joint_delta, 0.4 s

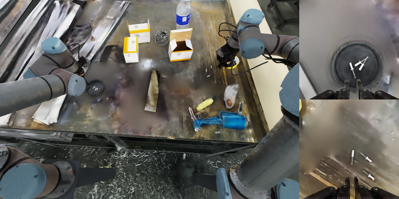R joints 84 -64 96 -122 -89 52, 632 -376 70, 1 0 -100, 85 53 1, 10. L joints 69 -81 123 -132 -90 -157, 473 401 57, 0 0 -100, -69 -73 0, 16. Camera 65 -6 757, 43 5 -90, 5 -100 -3

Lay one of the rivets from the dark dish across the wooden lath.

R504526496482499518501 L499504501496499497499
